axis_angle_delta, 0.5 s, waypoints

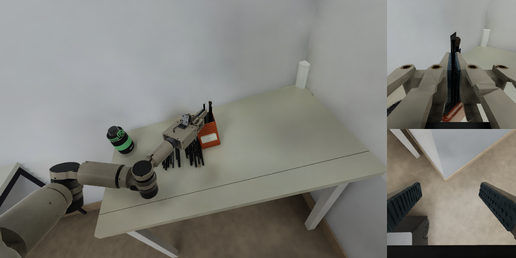R 449 -434 -202, 41 -2 -91, -1 -100 2, 76. L 713 347 167, 98 -6 -20, -7 -100 -6, 4. Base. Head 32 50. Camera 297 22 624, 51 49 -70, 47 -85 -25

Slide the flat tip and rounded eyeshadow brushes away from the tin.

right position: 0.0 0.0 0.0
left position: 0.4 -0.2 -0.7; rotation: 0.42 0.91 -0.04 0.8; gripper: 2.4
base: 0.0 0.0 0.0
